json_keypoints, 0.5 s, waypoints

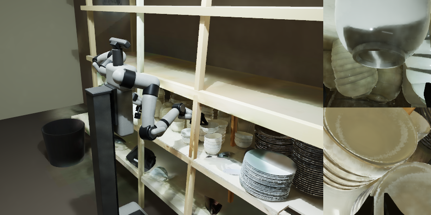R 464 -240 185, 80 -24 -54, 1 -91 42, 8. L 341 241 142, 62 17 -77, -34 94 -7, 88. Camera -761 -1414 906, 56 75 -34, 80 -60 0
{"right": {"points": [367.8, -211.2, 249.9, 464.0, -227.0, 178.6, 464.4, -252.8, 190.5]}, "left": {"points": [267.1, 220.5, 234.2, 322.5, 291.5, 138.1, 359.6, 190.1, 145.6]}}

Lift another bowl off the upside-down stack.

{"right": {"points": [372.3, -217.8, 247.7, 465.6, -245.2, 176.7, 465.6, -262.8, 186.2]}, "left": {"points": [265.7, 216.8, 229.1, 322.2, 293.8, 138.0, 358.5, 189.9, 139.3]}}
